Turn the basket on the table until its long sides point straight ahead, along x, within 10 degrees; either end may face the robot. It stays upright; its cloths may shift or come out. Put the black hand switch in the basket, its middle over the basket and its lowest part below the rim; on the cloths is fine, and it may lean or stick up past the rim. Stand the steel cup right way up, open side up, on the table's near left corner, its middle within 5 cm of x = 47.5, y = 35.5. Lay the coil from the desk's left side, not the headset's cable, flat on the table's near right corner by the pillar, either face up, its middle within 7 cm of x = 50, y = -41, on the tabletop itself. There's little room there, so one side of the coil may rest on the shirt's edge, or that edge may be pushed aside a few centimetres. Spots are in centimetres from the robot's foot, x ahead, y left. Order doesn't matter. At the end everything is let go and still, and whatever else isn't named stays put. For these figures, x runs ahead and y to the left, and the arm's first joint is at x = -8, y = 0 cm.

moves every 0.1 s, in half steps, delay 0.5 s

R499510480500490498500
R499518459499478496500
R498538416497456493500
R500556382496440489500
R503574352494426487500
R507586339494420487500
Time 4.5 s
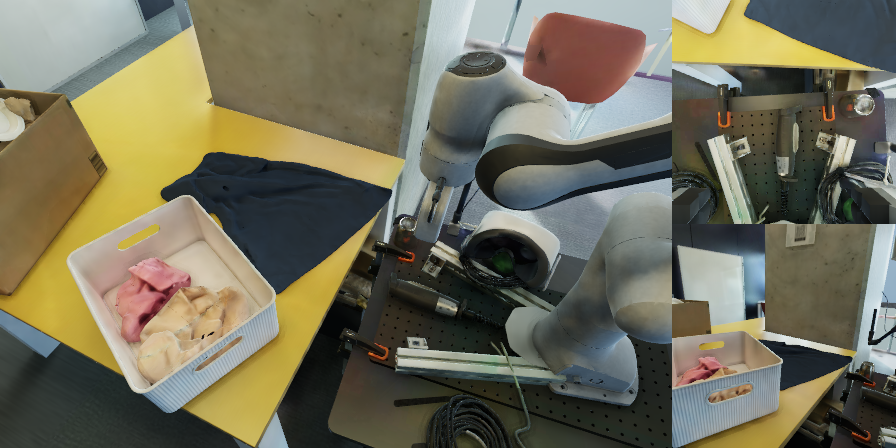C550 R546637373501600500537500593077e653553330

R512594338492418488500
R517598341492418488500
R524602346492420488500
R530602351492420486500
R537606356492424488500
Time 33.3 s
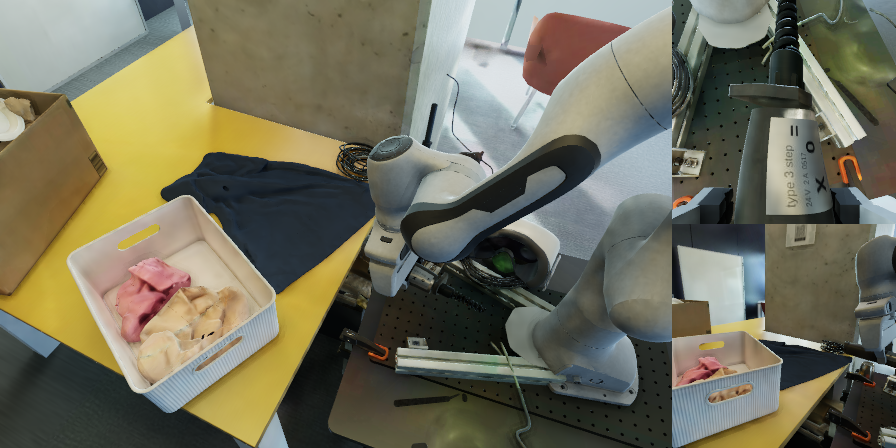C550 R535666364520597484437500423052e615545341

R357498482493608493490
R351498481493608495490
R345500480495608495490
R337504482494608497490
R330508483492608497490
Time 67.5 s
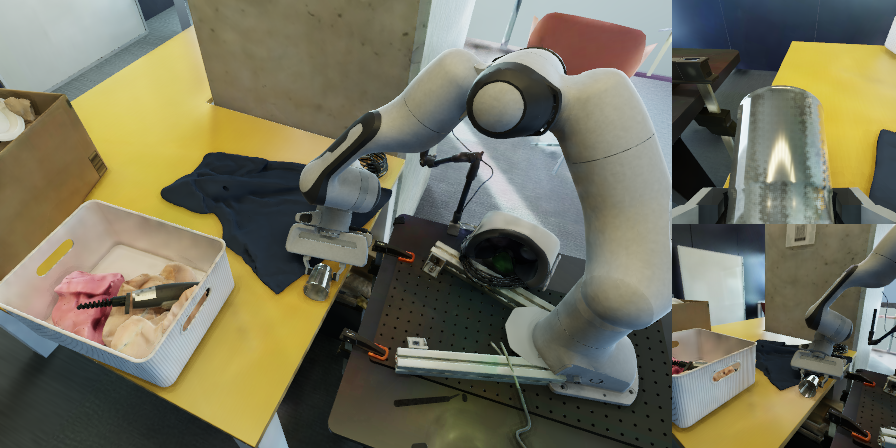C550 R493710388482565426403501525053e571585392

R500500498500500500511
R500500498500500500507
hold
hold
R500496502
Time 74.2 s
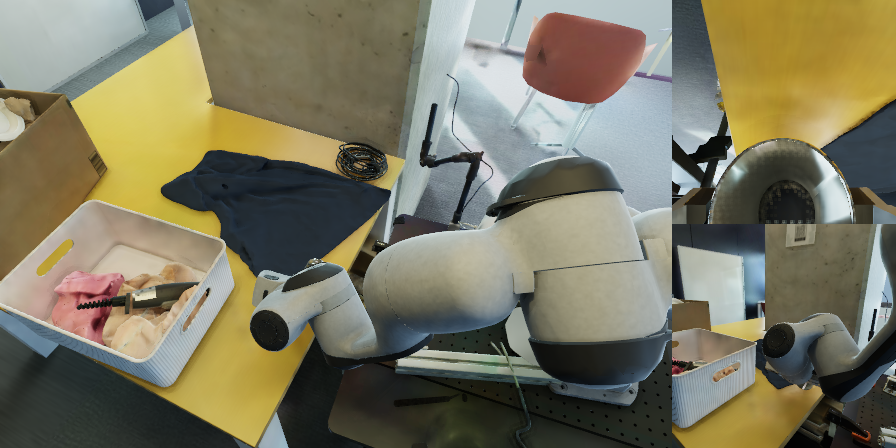C550 R487695374517571568406491533064e562581311

R469484409446552552500
R469478409446552552500
R469474407446552554500
R469470409448552554500
R469470409448552554500
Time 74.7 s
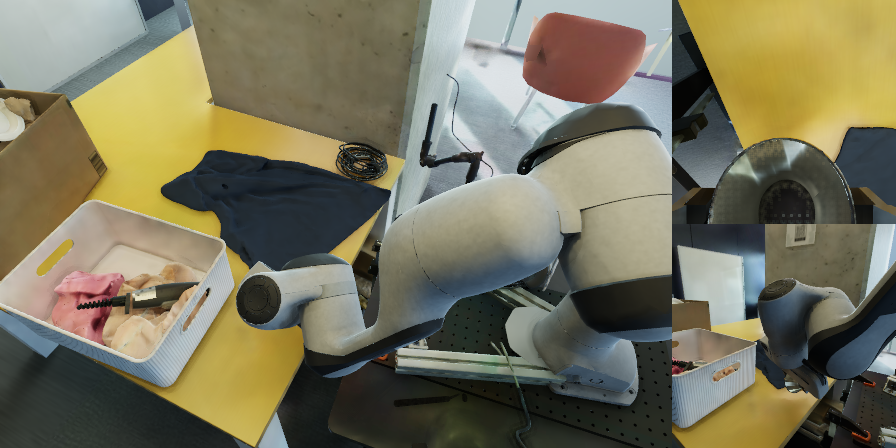C550 R480691354506593537430478567064e567571318

R469468411450552552500
R463476410452550555500
R455482409456550555500
R449500416467542551500
R444522425476536545500
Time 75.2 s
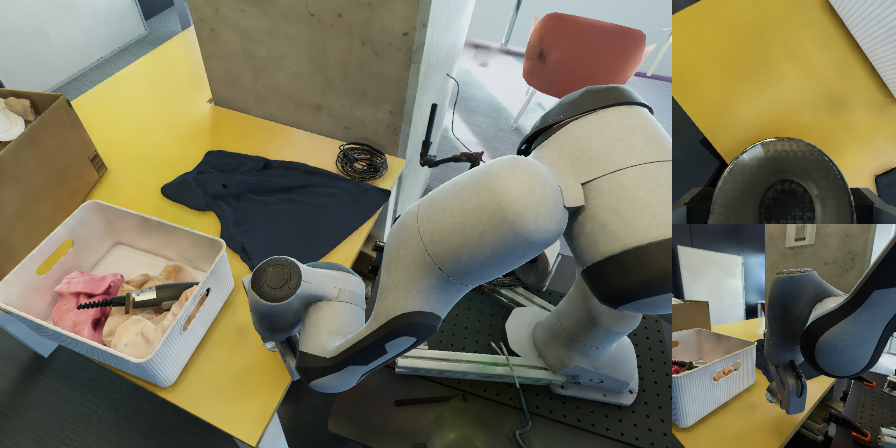C550 R472691339483598512459482590064e567569322

R445544444486528534500
R441560455491524529500
R449560475497518520500
R459554489497512516500
R470534499498508510500
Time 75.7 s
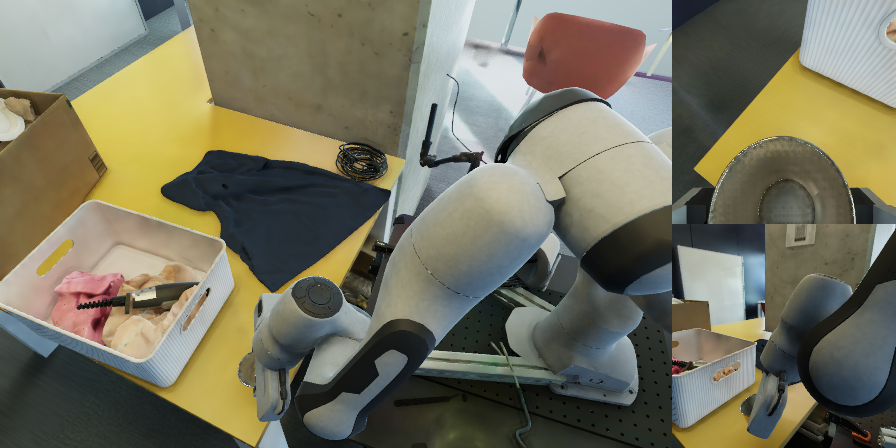C550 R463691319451587497490498599064e562573324

R475516504498506510500
R485514504497504504500
R491514505
R493514505
R493514505
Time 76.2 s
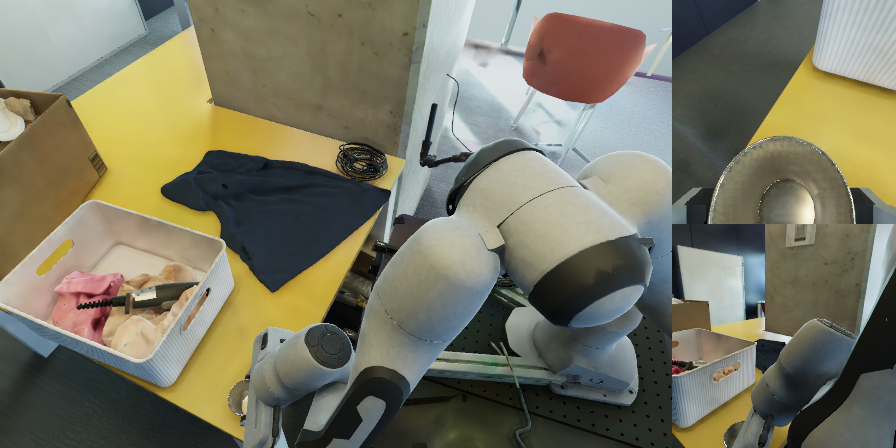C550 R458701314443582499497499600064e555583323

R493514505
R493514505
R493514505
R493514505
R495514505
R497514506
R499514504
R501514504
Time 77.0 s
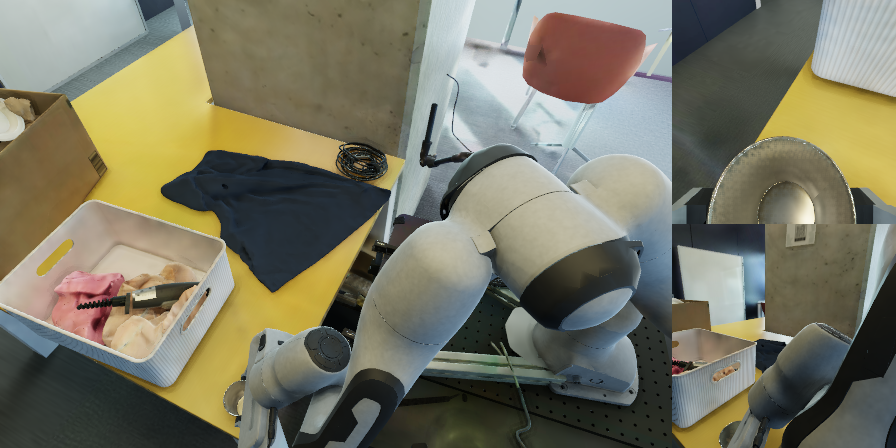C550 R457701314442581499498500600064e554585323

R501514504
R501514504
R501514504
R501514504
R501514504
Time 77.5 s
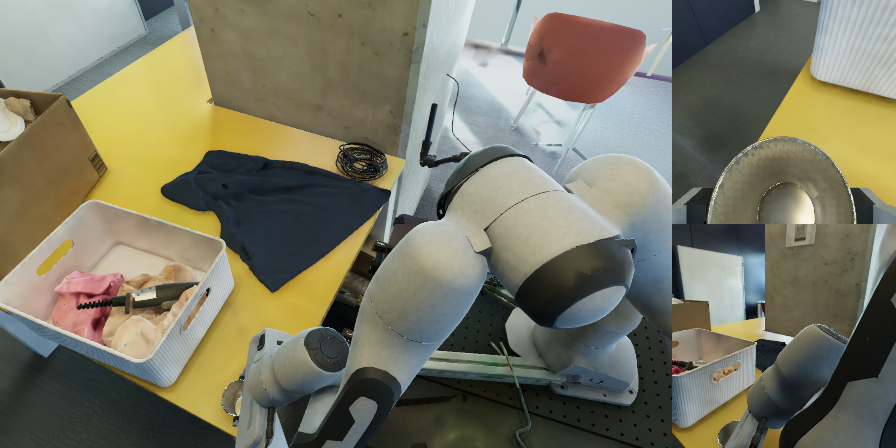C550 R456702314441581499499500600065e553586324

R501514504
R501514504500500498514
R501514504500500498514
R501510504500500498511
R496496501
R492482499
R490476498
R492476499
R494480499
R502470500
R508458499500498500500
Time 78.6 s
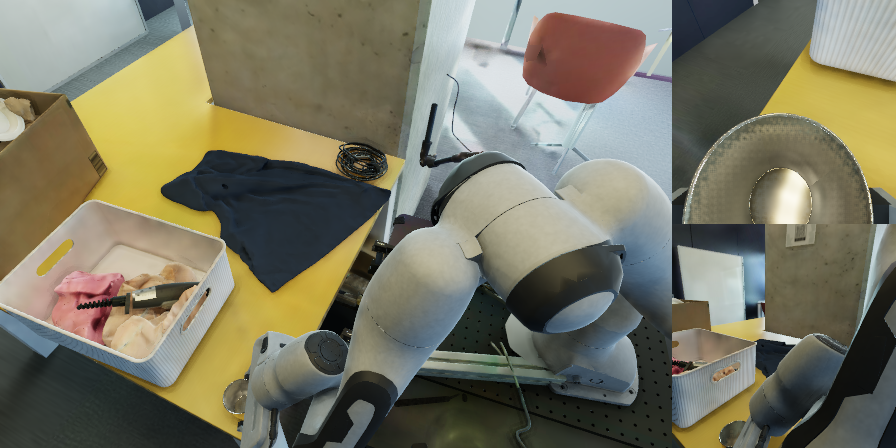C550 R457706315443582500499500600077e552587324

R520434499500494498500
R532410501501490496500
R563388509501484492500
R592372518502478488500
R619372531502474486500
R636376537502470486500
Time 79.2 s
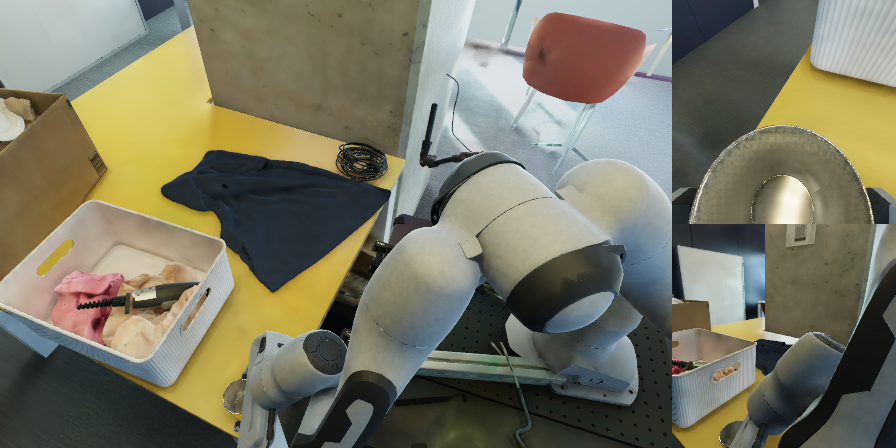C550 R456703314442581499499500600077e554584325

R635392541504472487500
R627408542506474489500
R608430533506478491500
R589446523505480493500
R566464515505484495500
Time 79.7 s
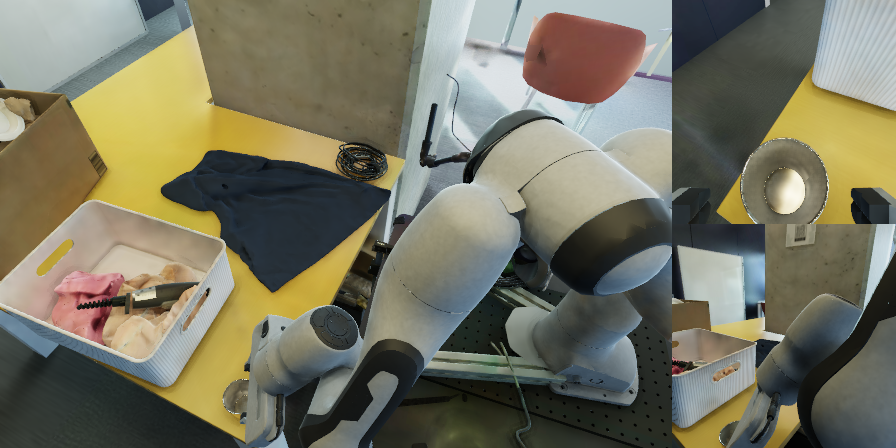C550 R466686316446584492489502599077e564571331

R549476512507488495500
R537484510507492497500
R531486507507492497500
R529486507506492499500
R527486507506494499500
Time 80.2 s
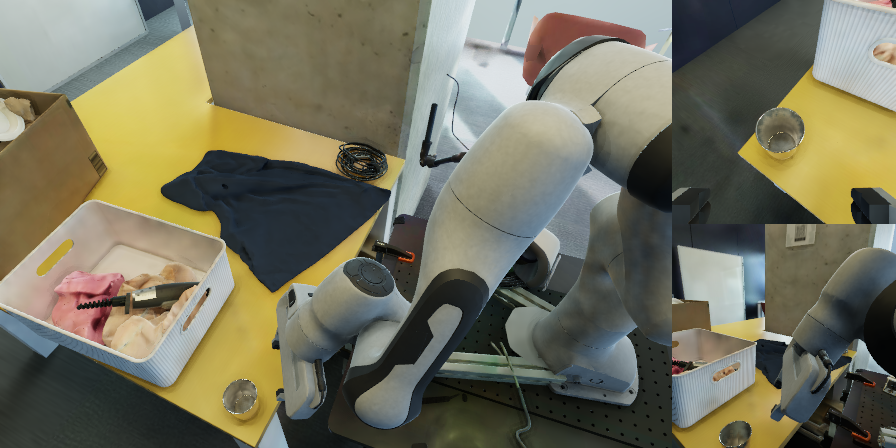C550 R478677320450586487480503598077e575559339

R527484507506494499500
R527484507506494499500
R527484507506494499500
R527484507506494499500
R527484507506494499500
R525484506506494499500
R519484505504496501500
R512488502
R504494501
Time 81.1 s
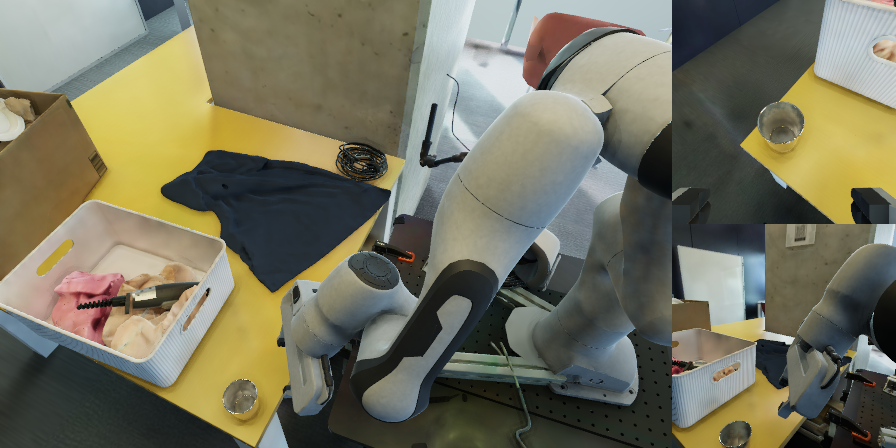C550 R479676320451586487479503598077e578558340

hold
hold
hold
hold
hold
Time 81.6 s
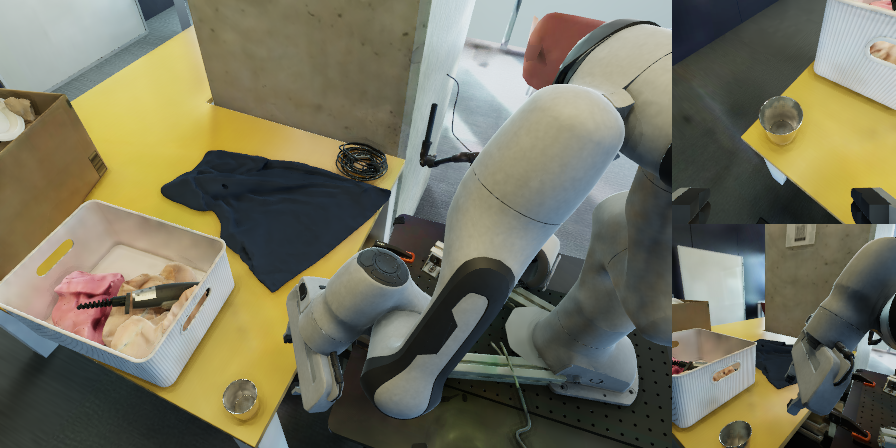C550 R483675321452587488477500597077e581556340

hold
hold
hold
hold
hold
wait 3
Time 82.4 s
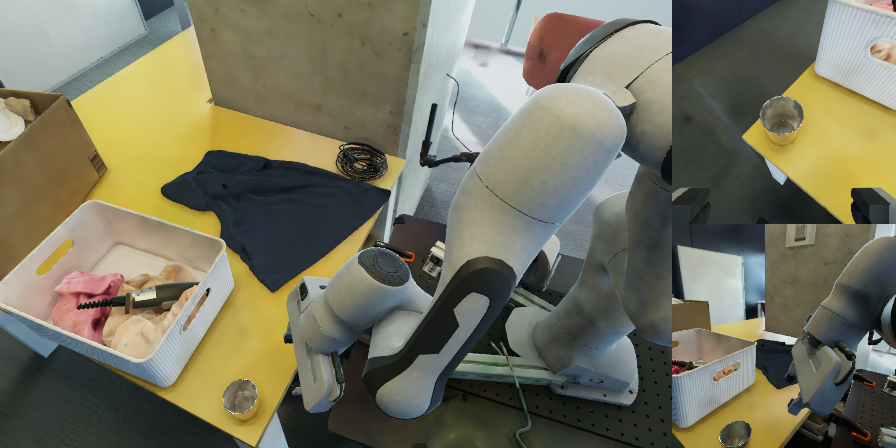C550 R483674321451587488477501597077e581556340

done
